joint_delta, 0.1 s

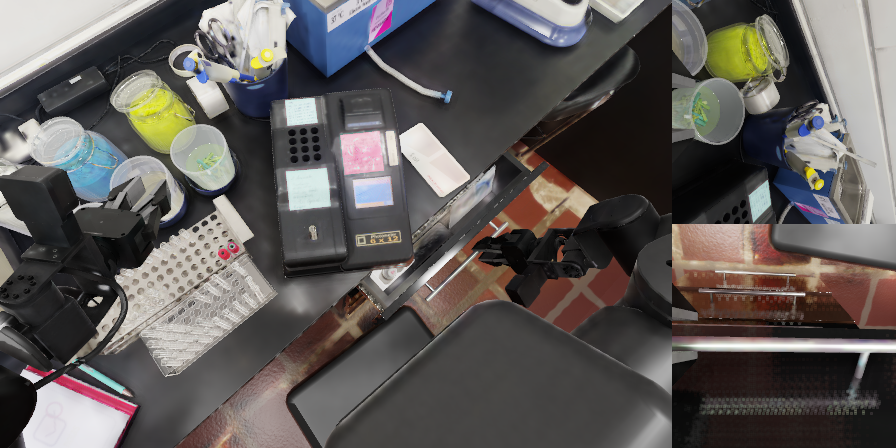R joints -61 -107 135 -128 21 11 -8, 129 -366 -130, 46 26 -85, 86 9 50, 23. L joints -37 48 -15 -128 82 69 15, 483 120 204, 64 -58 -50, -67 -74 0, 31. Camera 160 26 674, 26 -19 -95, -58 -81 0

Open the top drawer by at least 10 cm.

R534479544505533494450499 L500500500500500500500501
